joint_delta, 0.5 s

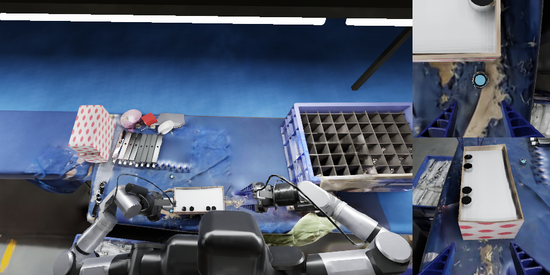R joints -40 -100 46 -128 32 -44 5, 252 -115 163, -3 85 -53, 100 4 0, 59. L joints 7 67 11 -139 86 87 136, 209 238 54, 1 -40 -91, -100 -6 1, 47. Camera 77 27 1132, 44 2 -90, 3 -100 -1

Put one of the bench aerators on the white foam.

R500500500500500500500499 L488467417500420472498493
